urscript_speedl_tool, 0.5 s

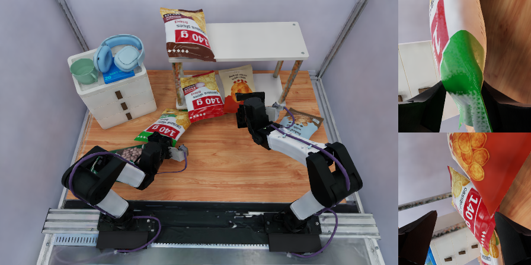R 146 778 590, 0 44 90, 11 89 -43, 83. L -187 886 498, 19 39 90, 8 91 -41, 46. Camera 953, -2 86 51, 100 2 0

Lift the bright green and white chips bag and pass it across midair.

speedl(in_tool([0.012, -0.009, -0.046, 0.22, -0.15, -0.54]), a=5) # right
rq_move(0) # right
speedl(in_tool([0.054, 0.039, -0.084, 0.00, 0.02, 0.01]), a=5) # left
rq_move(135) # left
